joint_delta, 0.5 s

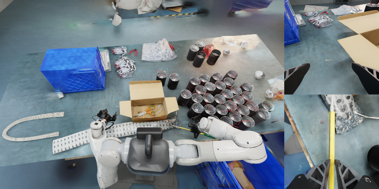R joints -85 36 41 -130 41 8 24, 222 -364 120, 15 17 -97, 96 -27 10, 11. L joints 116 -80 -123 -135 5 49 -50, 358 296 168, 79 -22 -56, -28 -96 -2, 82. Camera -136 32 1288, 51 1 -86, 1 -100 0

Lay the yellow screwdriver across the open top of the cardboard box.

R360452942476598693670489
